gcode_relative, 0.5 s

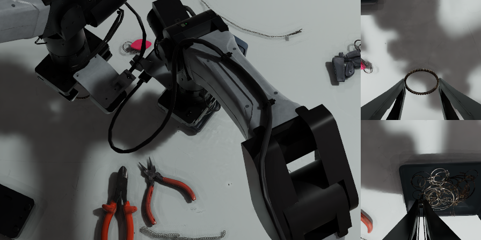R 278 32 26, 0 -1 -100, 97 -23 0, 9. L 235 215 62, -2 0 -100, -97 23 2, 54. Camera -40 -82 882, 32 14 -94, 40 -92 0

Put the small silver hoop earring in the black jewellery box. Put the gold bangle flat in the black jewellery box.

T1 G91 G1 X0.2 Y-0.2 Z-0.3 A0.1 B0.1 C-0.1 S24.4
T2 G91 G1 X-0.8 Y-0.5 Z-0.2 A-0.1 B-0.2 C-0.2 S43.9
